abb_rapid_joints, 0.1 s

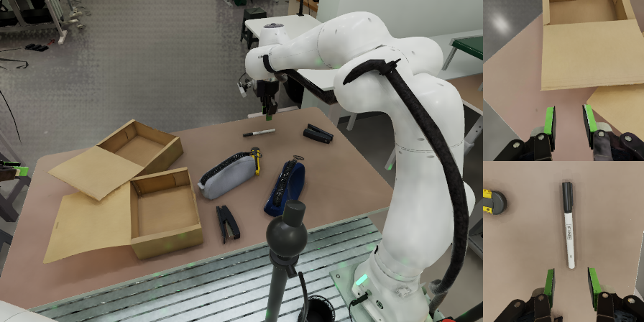R joints 23 25 -15 -95 8 119 -79, 657 -289 91, 0 0 -100, 100 -3 0, 37. L joints -33 -46 58 -148 -6 140 74, 462 506 208, 49 -51 -71, -72 -70 0, 30. Camera -216 87 741, 69 -21 -69, -29 -96 0
T_ROB_R: MoveAbsJ [23.1,24.9,-15.2,-95.2,7.8,119.3,-79.4], vmax, fine, tool0;
T_ROB_R: g_MoveTo 37.1;
T_ROB_L: MoveAbsJ [-32.9,-46.2,57.8,-148.5,-5.6,140.2,73.6], vmax, fine, tool0;
T_ROB_L: g_MoveTo 30.5;

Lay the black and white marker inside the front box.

T_ROB_R: MoveAbsJ [22.9,24.8,-15.0,-95.4,7.7,119.4,-79.2], vmax, fine, tool0;
T_ROB_R: g_MoveTo 37.6;
T_ROB_L: MoveAbsJ [-33.0,-46.4,57.9,-148.5,-5.4,140.1,73.7], vmax, fine, tool0;
T_ROB_L: g_MoveTo 29.9;
